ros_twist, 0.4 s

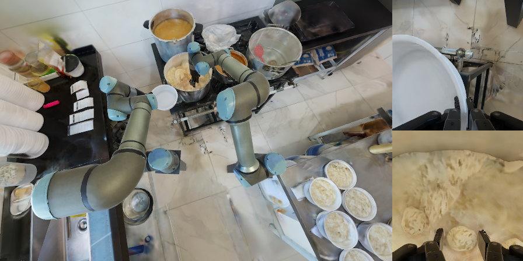R 611 144 18, -11 -1 -99, -90 43 9, 49. L 358 405 158, 20 -36 -91, -40 82 -41, 8. Camera -70 92 971, 29 3 -96, 4 -100 -2

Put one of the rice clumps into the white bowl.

right_twist: {linear: {x: -0.002, y: -0.001, z: -0.002}, angular: {x: 0.00, y: 0.01, z: -0.02}}
right_gripper: {position: 0.032}
left_twist: {linear: {x: 0.000, y: 0.000, z: 0.000}, angular: {x: 0.00, y: 0.00, z: 0.00}}
left_gripper: {position: 0.008}
